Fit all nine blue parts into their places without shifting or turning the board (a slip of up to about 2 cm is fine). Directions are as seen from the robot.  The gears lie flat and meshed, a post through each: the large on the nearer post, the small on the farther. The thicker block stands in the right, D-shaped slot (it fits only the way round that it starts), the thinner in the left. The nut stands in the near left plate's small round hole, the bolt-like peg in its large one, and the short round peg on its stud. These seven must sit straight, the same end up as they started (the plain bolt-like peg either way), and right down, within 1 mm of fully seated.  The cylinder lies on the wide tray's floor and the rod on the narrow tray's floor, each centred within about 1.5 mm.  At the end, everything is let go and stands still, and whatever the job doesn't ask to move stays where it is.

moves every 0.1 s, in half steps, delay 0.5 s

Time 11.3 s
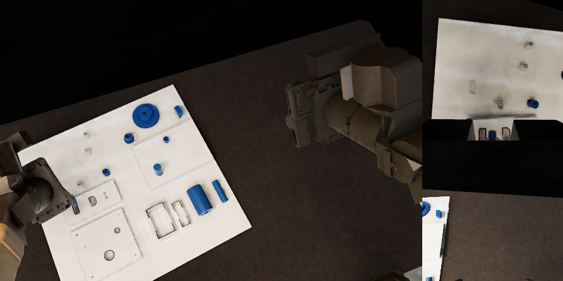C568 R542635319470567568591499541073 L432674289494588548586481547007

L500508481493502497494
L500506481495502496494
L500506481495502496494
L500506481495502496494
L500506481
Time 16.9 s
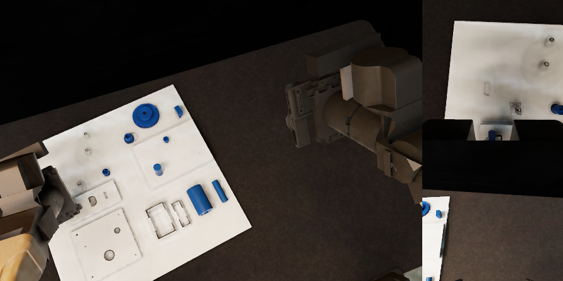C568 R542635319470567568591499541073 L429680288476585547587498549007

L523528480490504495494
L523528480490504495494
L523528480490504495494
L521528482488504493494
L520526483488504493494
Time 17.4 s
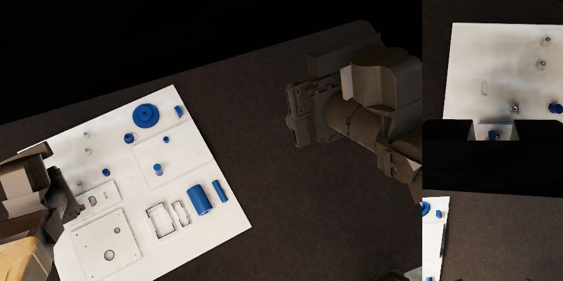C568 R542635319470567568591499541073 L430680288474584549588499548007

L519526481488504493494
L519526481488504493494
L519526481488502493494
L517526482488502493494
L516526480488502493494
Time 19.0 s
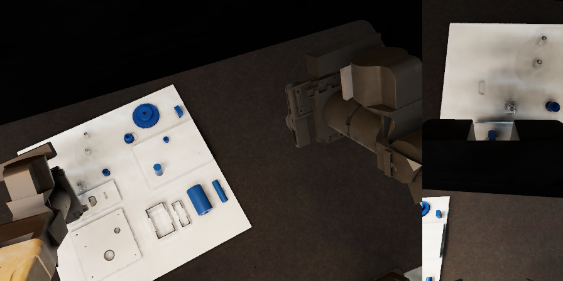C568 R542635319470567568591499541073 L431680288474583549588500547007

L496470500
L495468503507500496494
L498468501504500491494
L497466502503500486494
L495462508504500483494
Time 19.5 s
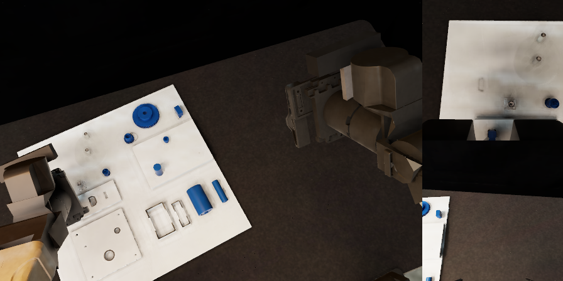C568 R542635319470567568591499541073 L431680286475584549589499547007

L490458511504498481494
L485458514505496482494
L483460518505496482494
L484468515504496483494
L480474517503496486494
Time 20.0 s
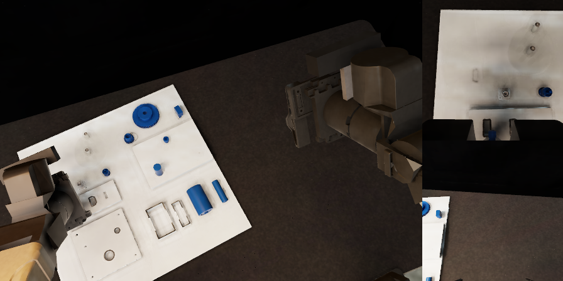C568 R542635319470567568591499541073 L435680284483587546590494544007

L476476518504494491494
L475478521506494494494
L475480521506494498494
L475480521508494502494
L475480521508494505494
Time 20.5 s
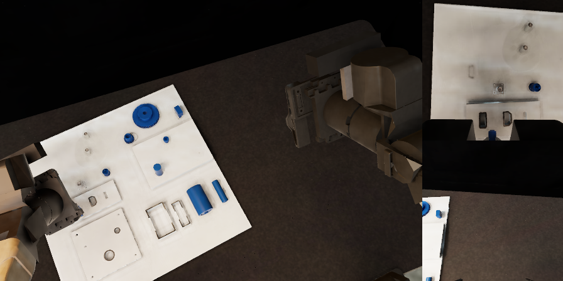C568 R542635319470567568591499541073 L435676284494589545588483544007

L474480522508494505494
L474480522508494505494
L475482521508494505494
L481490512505496504494
L490498506
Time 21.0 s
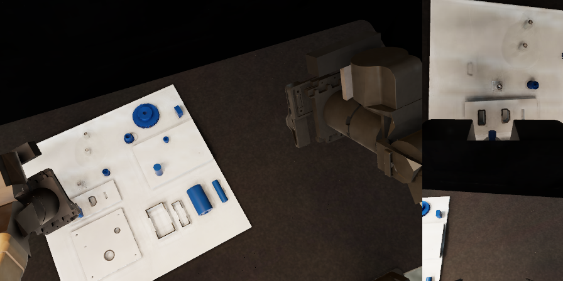C568 R542635319470567568591499541073 L435675284498590544587480544007

L494500506
L494500506
L496498505
L496496505
L498496504
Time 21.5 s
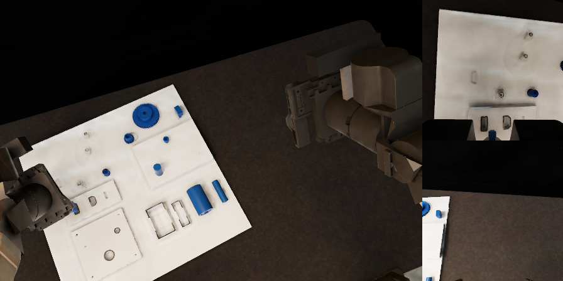C568 R542635319470567568591499541073 L433673286496589546587480546007

hold
hold
hold
hold
L501510497
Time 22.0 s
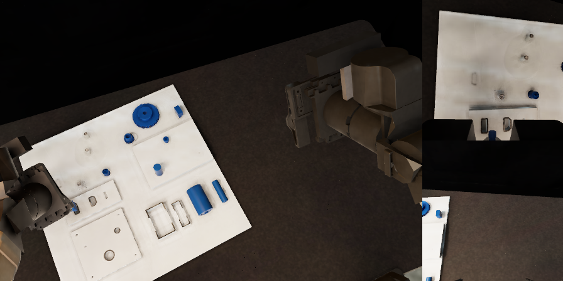C568 R542635319470567568591499541073 L432673286496588547587480546007

L501516497496500498494
L501522497493500497494
L501528494492500495494
L501526494493500497494
L500520496493500497494
L501518497
L501514497
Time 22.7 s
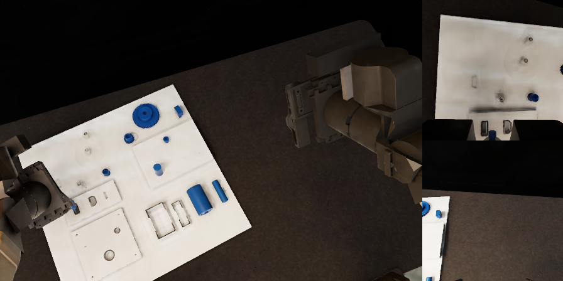C568 R542635319470567568591499541073 L432674287495588547587480546007

L501510497
L501504497
L501504497
L501504497
L501504497
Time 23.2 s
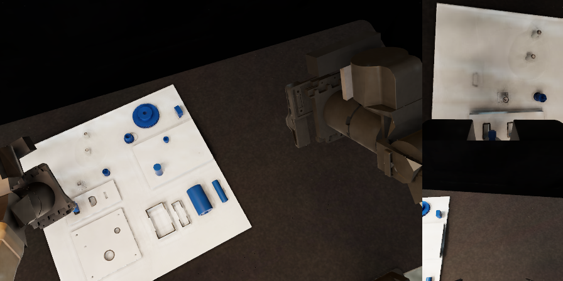C568 R542635319470567568591499541073 L432678287497590543586481547007

L501504497
L501504497
L501504497
L501504497
L501504497
L501502497
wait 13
L500504496
L500506496
L500510496497500499494
L500514500497500499494
L499516503494500499494
L499516503
L499512503
L499514503
L499514498496500500494
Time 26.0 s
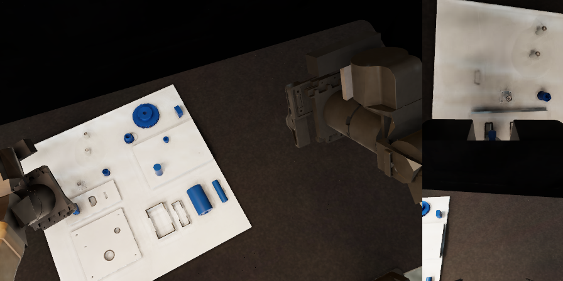C568 R542635319470567569591499541073 L432679286497591542586481547007

L500516496493500500494
L494516490492500503494
L489518486490498504494
L483518485490496506494
L476518482489494509494
L471516488492494510494
L467514493493494512494
L472510504496496509494
L470506512499496510494
L461504520504496514494
L454500525506494517494
L466502514506496525494
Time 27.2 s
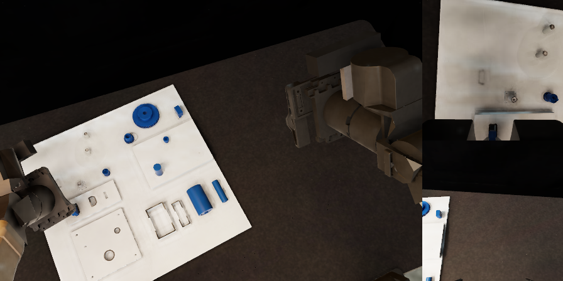C568 R542635319470567569591499541073 L431681285496591541586482548007

L477502505507498529494
L485504502508498535494
L490504499507498536494
L488500500504498528494
L491502496501498523494
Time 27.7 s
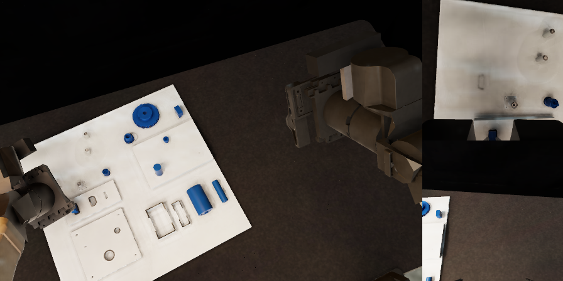C568 R542635319470567569591499541073 L430681287496591541586482548007

L494504494500498519494
L500508493499500517494
L499508491498500515494
L504508491498500511494
L510510489496502509494
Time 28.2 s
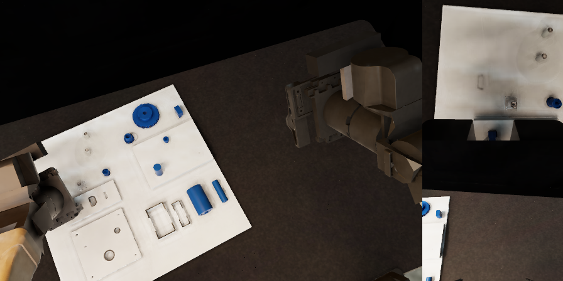C568 R542635319470567569591499541073 L431682287485588545588491547007

L512510490497502507494
L512510490496502505494
L512510490495502503494
L511510488496504500494
L511510488
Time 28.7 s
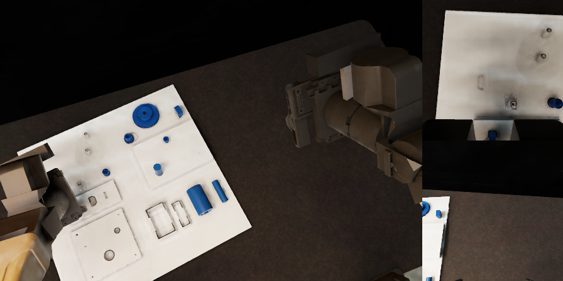C568 R542635319470567569591499541073 L431682287479586546588496547007

L511510488
L512510490496504500494
L512510490496504500494
L511510488494502499494
L504504495497502499494
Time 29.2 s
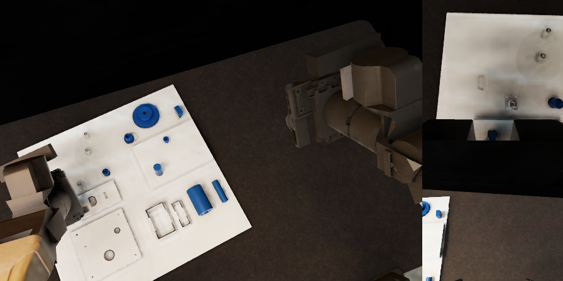C568 R542635319470567569591499541073 L431683287477585547588498547007

L497498499500500500494
L497496499501500502518
L503494501501500502518
L503488501503500501517
L504482502506502501500
L504466502509502504500
L504450502512502504500
L505430504518502505500
L506416506521504508500
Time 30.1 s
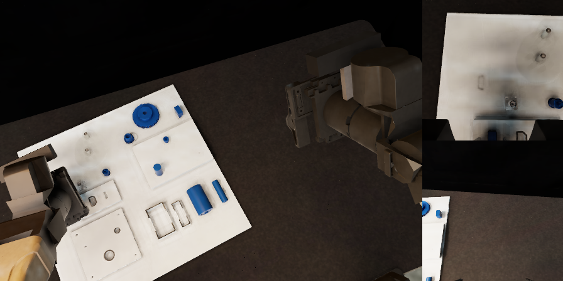C568 R542635319470567569591499541073 L431683287477585547588498548026

L512428507516508506500
L519448507509512504500
L526470512498518501500
L535478518493524500500
L546478539490532499504
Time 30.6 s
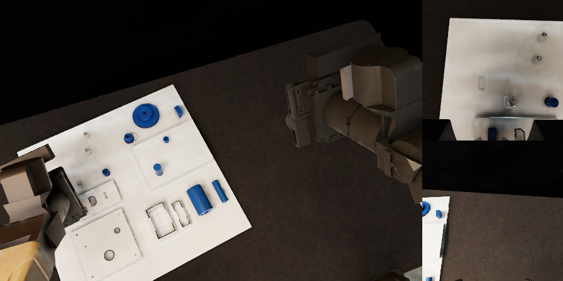C568 R542635319470567569591499541073 L431677287476582551588497547025

L554486551487540499500
L556494554485540498500
L553496549485538498500
L544494539489530498500
L537496528492524498500
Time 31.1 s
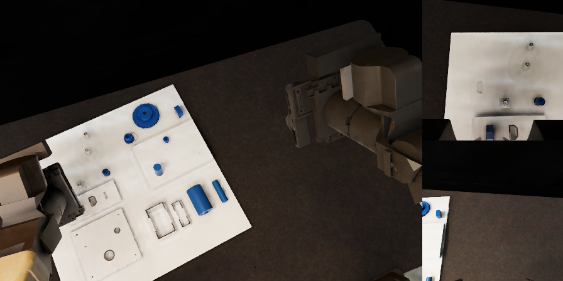C568 R542635319470567569591499541073 L433672288477582553590498543025

L531500523494518499500
L528502522494516499500
L527502523496514498500
L523496521497512499500
L521496518499512498500
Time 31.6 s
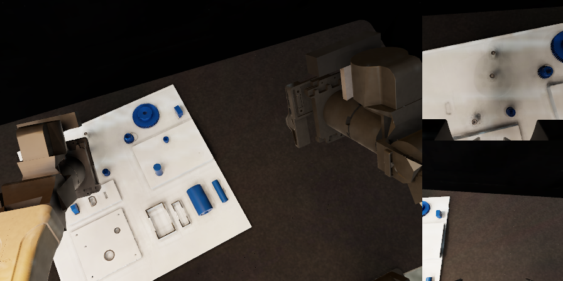C568 R542635319470567569591499541073 L440673299487586550597500524028

L520496516499510498500
L520500516499510498500
L521502518499508498500
L521498515499508498500
L519492511502508499500
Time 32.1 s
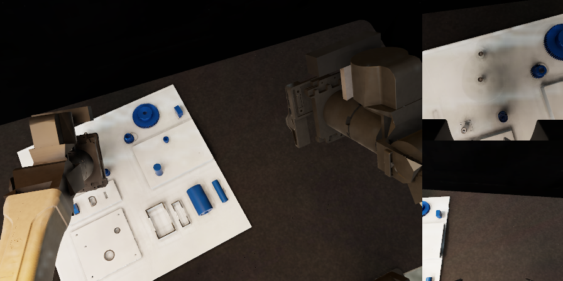C568 R542635319470567569591499541073 L442676301490588547598501520028

L516486511503508498500
L515484512504506500500
L515484512504506500500
L515484512504506500500
L512484511504506500500
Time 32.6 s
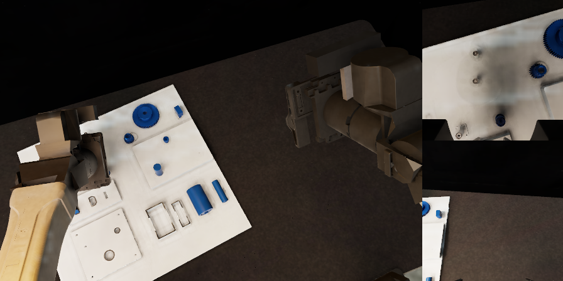C568 R542635319470567569591499541073 L443678302491589544598501519028

L508486509
L503490505
L500494500
L500496500
hold
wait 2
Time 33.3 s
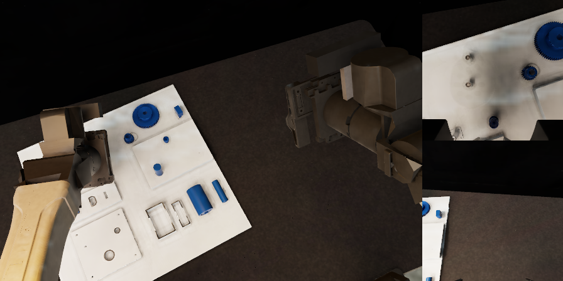C568 R542635319470567569591499541073 L445677303492588546599500516028

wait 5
L498504508
L498512515
L499520520497500499500
L499534517494500499500
L500546512490500499500
L502552503487500499500
L503548501489500498500
L501544497490500499500
L500542496490500499500
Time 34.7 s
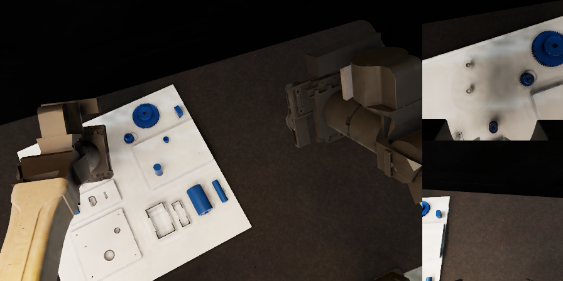C568 R542635319470567569591499541073 L444675307492587549599500516028

L500542496490500499500
L500538496492500498500
L500532496493500500500
L501528497493500500500
L500528496493500500500
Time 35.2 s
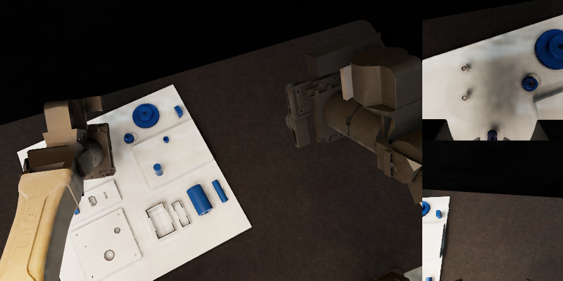C568 R542635319470567569591499541073 L445680307493589546599500515028

L500528496494500499500
L501524494
L500516496
L500510496
L501506497
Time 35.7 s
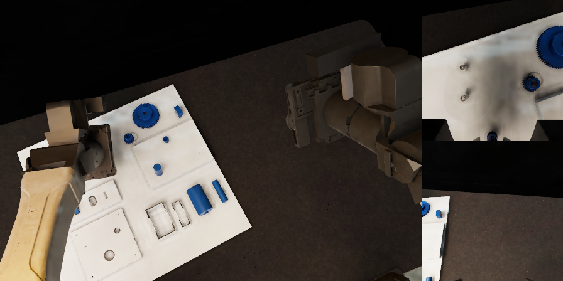C568 R542635319470567569591499541073 L445681308493589544599500515028

L501506497
L501506497
L501506497
L501504497
hold
